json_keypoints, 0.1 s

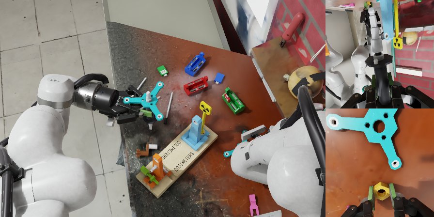R 360 -372 13, 0 1 -100, 27 -96 -1, 32. L 581 -46 219, -50 -87 0, 87 -50 -1, 23. Camera 2 62 1208, 50 -13 -86, -25 -97 0
{"right": {"points": [359.6, -373.1, 132.5, 352.6, -347.2, 12.7, 366.7, -397.7, 12.4]}, "left": {"points": [641.2, 58.0, 218.6, 599.8, -56.7, 219.0, 562.5, -35.1, 219.2]}}

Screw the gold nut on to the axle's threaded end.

{"right": {"points": [358.9, -372.9, 132.9, 356.1, -362.4, 13.0, 361.5, -381.7, 12.9]}, "left": {"points": [641.0, 58.2, 218.5, 589.8, -50.8, 218.9, 572.3, -40.7, 219.0]}}
